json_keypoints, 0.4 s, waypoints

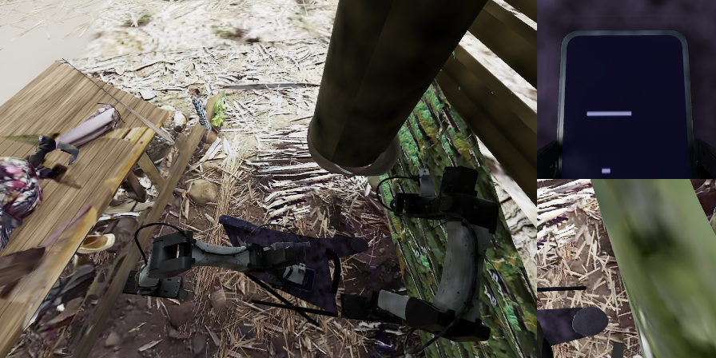R 271 -436 703, 47 3 -88, 3 -100 -2, 98. L 80 -111 429, -3 -60 -80, -98 18 -10, 81. Camera -94 -20 1378, 52 4 -85, 10 -99 2
{"right": {"points": [214.8, -439.0, 809.0, 269.2, -376.5, 704.0, 272.5, -494.5, 701.9]}, "left": {"points": [83.6, -39.4, 525.1, 30.8, -102.6, 424.3, 129.5, -120.3, 434.0]}}

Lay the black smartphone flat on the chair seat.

{"right": {"points": [214.8, -439.0, 809.0, 269.2, -376.4, 704.1, 272.5, -494.6, 701.9]}, "left": {"points": [81.4, -46.3, 523.8, 14.8, -109.7, 428.0, 125.9, -134.3, 434.8]}}
